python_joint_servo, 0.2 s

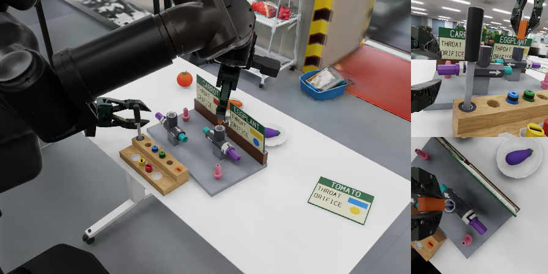R joints 64 -156 -43 -80 144 3 -57, 513 -139 173, -7 11 -99, -80 -60 -1, 22. L joints -21 59 -78 -119 -32 35 21, 425 107 85, 84 -47 -27, -30 1 -95, 36. Camera -183 -805 890, 53 56 -64, 73 -69 1
right.servo_j([1.125, -2.715, -0.744, -1.393, 2.515, 0.046, -0.995])
right.gripper.move(0.022)
left.servo_j([-0.374, 1.025, -1.353, -2.081, -0.561, 0.608, 0.361])
left.gripper.move(0.036)

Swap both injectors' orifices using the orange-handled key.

right.servo_j([1.143, -2.739, -0.723, -1.310, 2.578, 0.231, -1.013])
right.gripper.move(0.000)
left.gripper.move(0.037)
